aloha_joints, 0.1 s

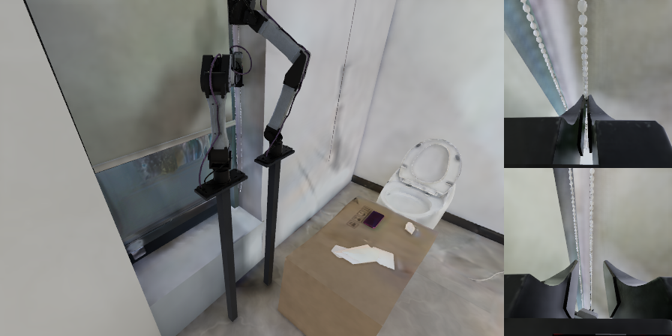R joints 22 72 107 -20 61 -14, 292 -212 1590, 76 -64 13, -64 -77 0, 33. L joints -48 93 70 18 12 1, 325 -244 1308, 50 -86 -9, -86 -51 1, 3. Camera -634 633 1572, 60 -61 -52, -71 -70 0
[-0.833, 1.627, 1.227, 0.311, 0.204, 0.013, 0.03, 0.389, 1.253, 1.874, -0.346, 1.072, -0.244, 0.37]

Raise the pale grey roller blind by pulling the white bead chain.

[-0.832, 1.629, 1.226, 0.313, 0.179, 0.009, 0.00, 0.389, 1.253, 1.874, -0.346, 1.072, -0.244, 0.36]
